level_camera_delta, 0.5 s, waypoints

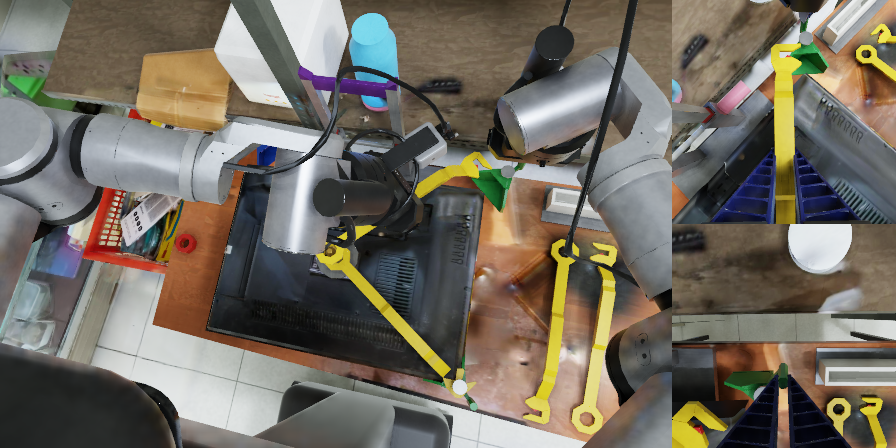R 165 731 290, 5 97 25, 98 0 -20, 11. L -14 671 219, 41 88 26, 52 1 -85, 18. Camera 854, -19 95 25, 98 20 0

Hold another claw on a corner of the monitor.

R484496490500499499489 L499506499504500495482
